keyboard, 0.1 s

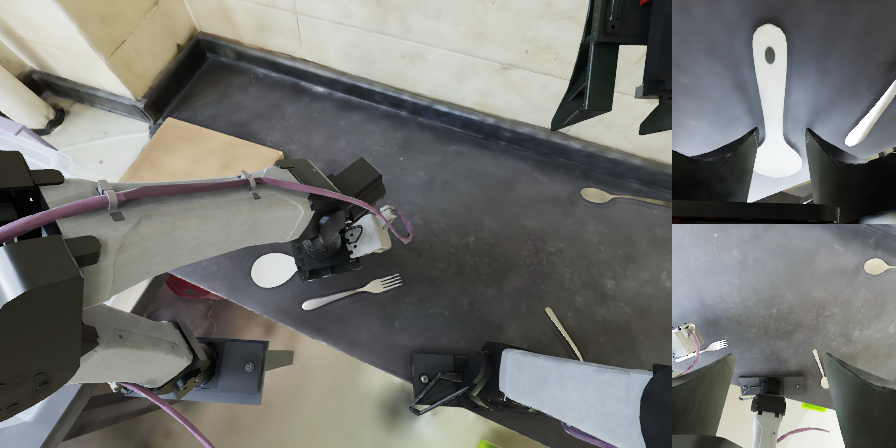R 268 249 220, 3 89 45, 100 1 -8, 87. L -70 536 149, 2 100 1, 25 0 -97, 45. Camera 548, -3 92 39, 100 4 0

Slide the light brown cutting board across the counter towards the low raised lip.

L> d1 r2 w1
